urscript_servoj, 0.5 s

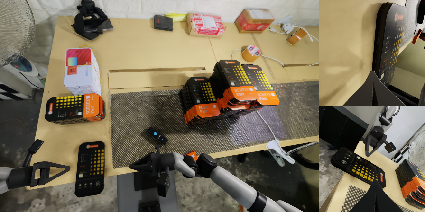R joints 14 48 -37 -114 -22 -42 -28, 234 65 105, 1 100 -9, 82 4 57, 0. L joints 13 81 -10 -100 72 54 -54, 250 306 20, 3 -82 -57, 3 -57 82, 0. Camera 264 40 583, 34 -17 -93, -12 -98 14
servoj([0.2414, 0.8393, -0.6490, -1.9812, -0.3796, -0.7372, -0.4939]) # right
rq_move(255) # right
servoj([0.2278, 1.4079, -0.1676, -1.7398, 1.2568, 0.9403, -0.9485]) # left
rq_move(255) # left

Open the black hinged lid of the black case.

servoj([0.1508, 0.4495, -0.6694, -1.8635, -1.4598, -0.8490, -0.3953]) # right
servoj([0.2292, 1.4120, -0.1675, -1.7398, 1.2597, 0.9384, -0.9466]) # left
